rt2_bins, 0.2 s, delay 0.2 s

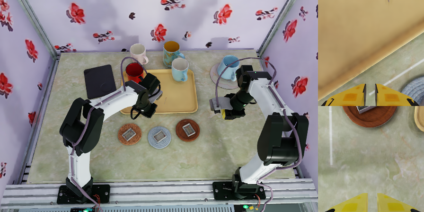R 282 -271 120, -2 26 -96, 100 9 0, 9. L 338 53 57, 19 -15 -97, -57 -82 1, 10. Camera -158 16 955, 51 -1 -86, -2 -100 0

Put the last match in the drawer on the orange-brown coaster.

0 128 128 128 128 128 128 230 141 115 127 126 126 138 197
